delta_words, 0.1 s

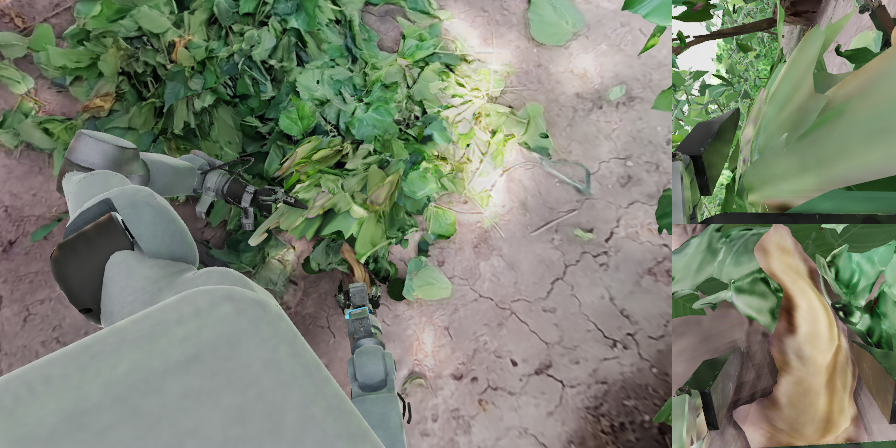R 52 1185 145, -7 70 71, 97 -11 20, 72. L -75 1043 276, 94 2 -34, -11 96 -25, 81. Camera 1287, 0 97 24, 100 0 0

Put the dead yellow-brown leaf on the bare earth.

R right 7 up 2 tipaway 0 close 12 L right 0 tipaway 0 close 1
